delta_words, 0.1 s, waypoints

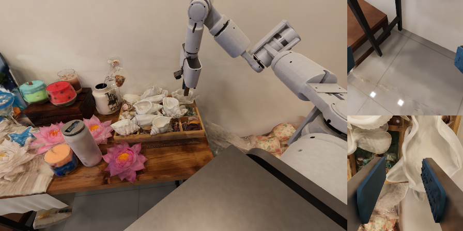R 54 370 589, -5 97 23, -15 -24 96, 32. L -637 773 102, -45 67 58, 79 0 61, 94. Base. Head -38 42. Camera 510, 0 67 75, 100 0 0

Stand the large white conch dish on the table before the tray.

R left 2 away 3 tipaway 0 close 1 L right 0 B500500500
